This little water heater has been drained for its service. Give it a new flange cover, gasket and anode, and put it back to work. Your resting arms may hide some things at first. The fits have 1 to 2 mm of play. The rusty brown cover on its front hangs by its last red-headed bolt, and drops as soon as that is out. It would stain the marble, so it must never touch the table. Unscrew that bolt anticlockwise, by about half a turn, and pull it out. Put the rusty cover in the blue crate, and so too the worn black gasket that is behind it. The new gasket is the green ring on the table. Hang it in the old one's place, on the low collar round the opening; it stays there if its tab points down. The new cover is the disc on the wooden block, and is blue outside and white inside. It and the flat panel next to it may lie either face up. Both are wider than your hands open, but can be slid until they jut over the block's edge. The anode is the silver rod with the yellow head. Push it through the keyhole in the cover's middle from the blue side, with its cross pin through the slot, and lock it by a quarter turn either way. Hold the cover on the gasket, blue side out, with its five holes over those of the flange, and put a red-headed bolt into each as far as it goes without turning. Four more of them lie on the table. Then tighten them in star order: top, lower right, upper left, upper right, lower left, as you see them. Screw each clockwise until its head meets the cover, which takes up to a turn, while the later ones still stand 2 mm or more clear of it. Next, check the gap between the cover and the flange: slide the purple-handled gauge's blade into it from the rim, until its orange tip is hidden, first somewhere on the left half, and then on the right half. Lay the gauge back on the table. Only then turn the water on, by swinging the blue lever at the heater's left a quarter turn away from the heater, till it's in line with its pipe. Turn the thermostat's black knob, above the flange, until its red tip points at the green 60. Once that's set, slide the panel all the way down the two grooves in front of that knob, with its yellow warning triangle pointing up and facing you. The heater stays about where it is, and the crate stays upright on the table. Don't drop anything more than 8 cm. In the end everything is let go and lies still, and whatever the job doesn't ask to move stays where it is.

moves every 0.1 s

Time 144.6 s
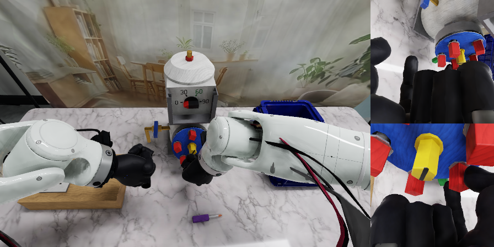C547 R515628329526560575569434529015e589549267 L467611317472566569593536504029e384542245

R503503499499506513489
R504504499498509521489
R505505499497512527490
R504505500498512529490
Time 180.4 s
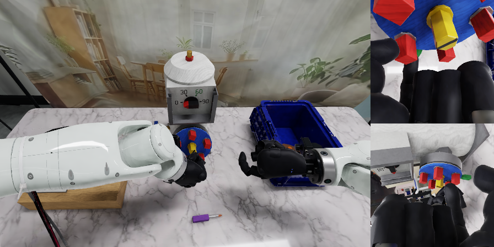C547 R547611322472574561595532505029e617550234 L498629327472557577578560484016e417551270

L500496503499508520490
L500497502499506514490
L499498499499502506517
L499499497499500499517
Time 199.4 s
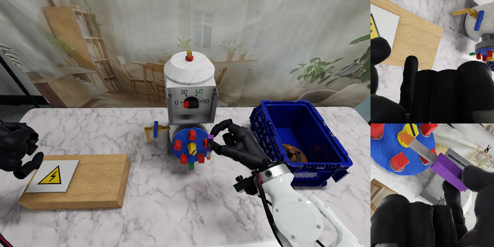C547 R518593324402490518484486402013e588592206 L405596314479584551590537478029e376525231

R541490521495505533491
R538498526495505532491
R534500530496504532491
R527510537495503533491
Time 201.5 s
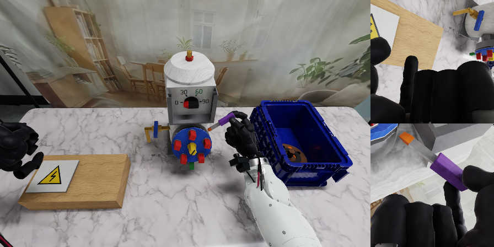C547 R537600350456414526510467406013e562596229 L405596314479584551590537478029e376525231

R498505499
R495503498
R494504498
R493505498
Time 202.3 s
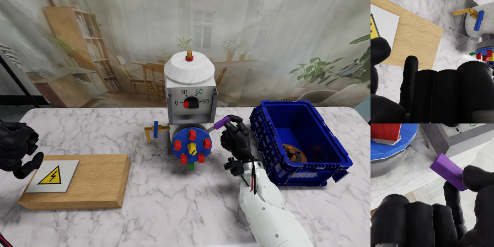C547 R534602349457414526509467406013e560597229 L405596314479584551590537478029e376525231

R500500500
hold
R499502500
hold
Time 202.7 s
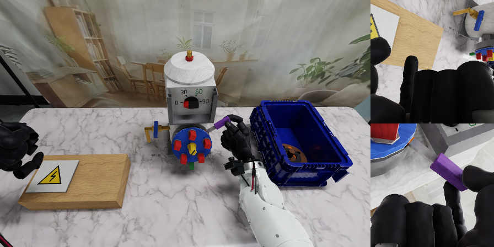C547 R534602349457414526509467406013e560597229 L405596314479584551590537478029e376525231

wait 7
R500500499499500499491
R498502499
R496504498
R496504498
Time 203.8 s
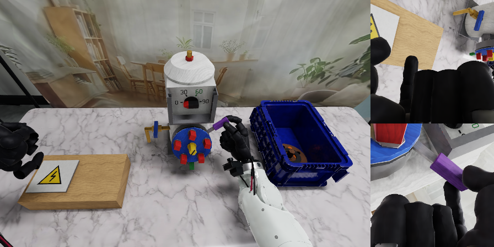C547 R533603348456414527509466406013e560597229 L405596314479584551590537478029e376525231

R496504498
R498503499
R499502499
R501501500
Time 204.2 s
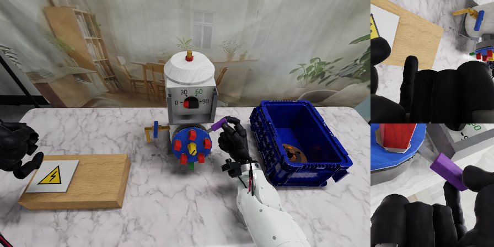C547 R532603348456415527509466406013e560597228 L405596314479584551590537478029e376525231

hold
R508494501
R516487502501500499491
R519480499501502493491
R516478495499504487491
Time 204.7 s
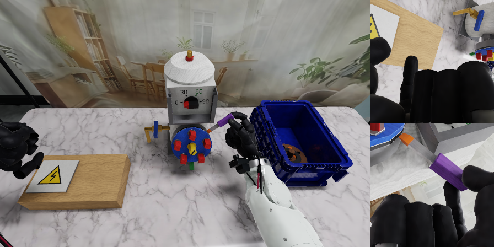C547 R537598348450418528504465406012e565597225 L405596314479584551590537478029e376525231

R506482488496505478491
R497487482494506470491
R494493479494504468491
R494498478493501468491
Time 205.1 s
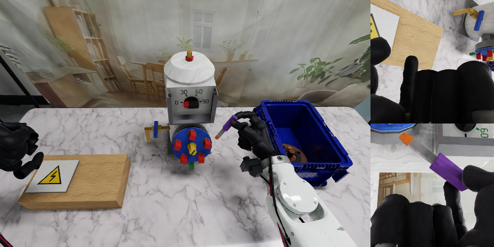C547 R537596342422450539481460411012e577596213 L405596314479584551590537478029e376525231

R495506478492498467491 Le501493502
R494510477493495467491 Le501493502
R494515476493492468491
R493520475493490469491 L501498501
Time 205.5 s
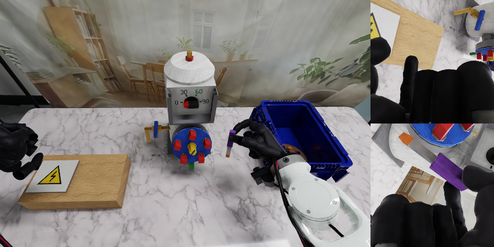C547 R535602333406498535468463413012e591589209 L405596314479584550590537478029e376523231

R493524475494488469491 L501499501
R492527475494487470491e533474509
R492529476496485470491e530475514
R491532476497483470491
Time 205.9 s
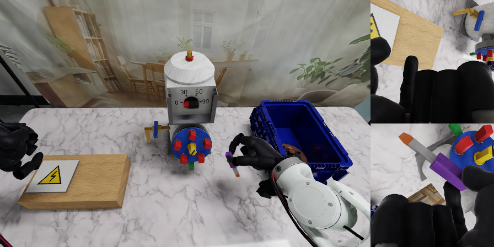C547 R533612325409538518470470409012e603581212 L405596314479584551590537478029e376523231

R492535477498483471491 L512505505498494496500
R492535478499482472491 L523510509496488492500e504498510
R493537479501482473491 L536515514495481487500
R494538481502482473491 L544515520495476484500
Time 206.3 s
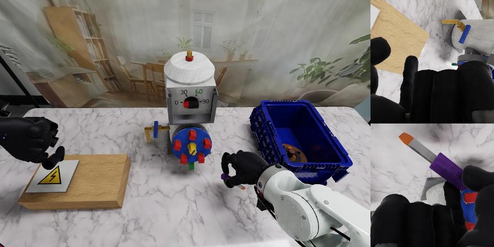C547 R530629315436576495486482403012e607575220 L417599320482589542598520499029e378524235

R494540483503481473491 L550514522495478481500
R494540486506481473491 L553512524496479479500
R497539491508482473491 L552510525496479477489
R498538494509483474491 L553509524495480476489
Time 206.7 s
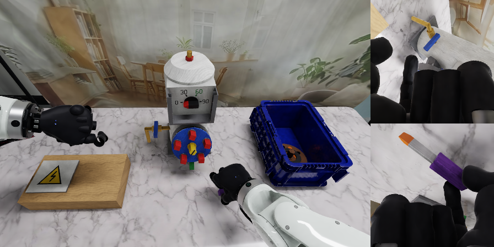C547 R529645311474596493508495400012e604576226 L439601332501594534594488532024e381530242

R500528499506490484491 L552509524495481477488
R501521499503496493491 L551509523495481476493
R503511502502499497491 L549511521493481475494e515532516
R501506501 L546513520492482476500e517536515
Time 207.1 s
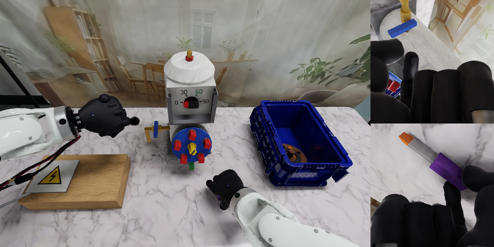C547 R529653310485599496514498401012e602578228 L459603343526592531570460559008e387540250

R500501501500500501520 L543514519491482475494
R500500501500500501520 L541516516490482475500
R501499500500500500511 L537521513489482475500
R501498500 L534524511489482475500
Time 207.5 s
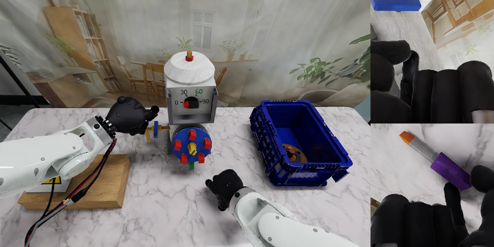C547 R529653311485599496514498401024e602578228 L475609351550581530533450580000e396554255

R501488502501500500500 L528529509489483475500
R502478504 L524532506488485475500
R502469505496505508500 L514532503491489482500
R502465503489508516500 L506529501495493489500
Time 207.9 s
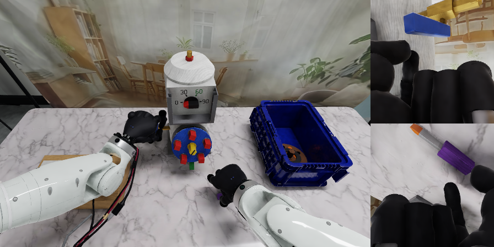C547 R529646311480598493512496401025e604575228 L483619354567568530504456590000e406567256

R506466502485509522500 L499520501498497495500
R508469499483509525500 L498512500
R511473498482508525500 L490504499
R512474497482507526500 L483501497
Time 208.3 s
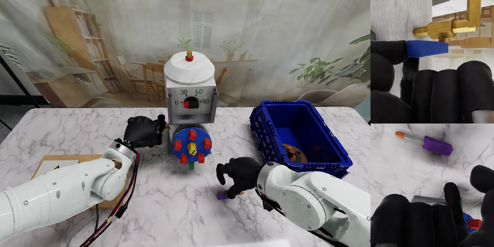C547 R530633309445579473506472404025e610570225 L482624354569565531500458591000e409570255

R516477497483507528500 L480501498e490501491
R518479496483506528500 L483501498e492502492
R519480496484506528500 L484501500
R519479496486506529500 L482501501
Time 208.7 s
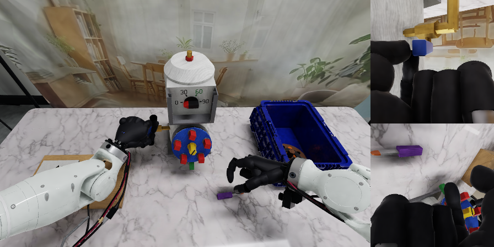C547 R536621306414533462519451415025e613568220 L475624353569565531500458591000e406570252

R520481495487506530500 L480501504501499501500
R521482495487506531500e496509488 L480502507
R522482496488507531500 L481502509
R522481496490509531500 L482501511
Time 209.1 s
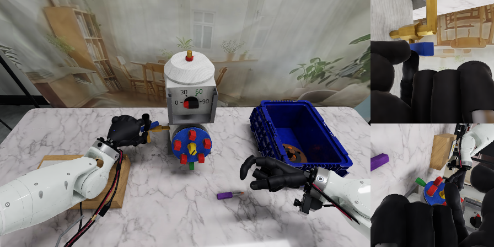C547 R543611304407482468536450421025e611571216 L468624355569565531500457590000e405570252

R523482496491510531500 L486500512
R522482496491510531500 L489498513
R524482498491511530500 L493498510
R524481500492513530500 L496498507
